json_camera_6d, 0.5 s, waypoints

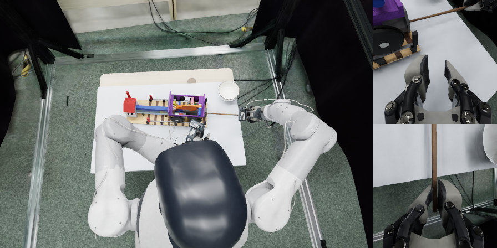R 312 -47 1300, -51 4 86, 7 -99 9, 6. L 100 50 1200, 55 -47 69, 83 39 -40, 24. Camera 1235, 0 -34 -94
{"right": {"position": [0.312, -0.047, 1.300], "rotation": [-0.856, -0.104, -0.507, 0.069, -0.994, 0.087], "gripper": 0.006}, "left": {"position": [0.100, 0.050, 1.200], "rotation": [0.079, -0.796, -0.601, 0.828, 0.388, -0.404], "gripper": 0.024}}

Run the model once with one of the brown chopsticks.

{"right": {"position": [0.296, -0.048, 1.300], "rotation": [-0.856, -0.104, -0.507, 0.069, -0.994, 0.088], "gripper": 0.000}, "left": {"position": [0.100, 0.050, 1.200], "rotation": [0.080, -0.796, -0.600, 0.829, 0.388, -0.404], "gripper": 0.024}}
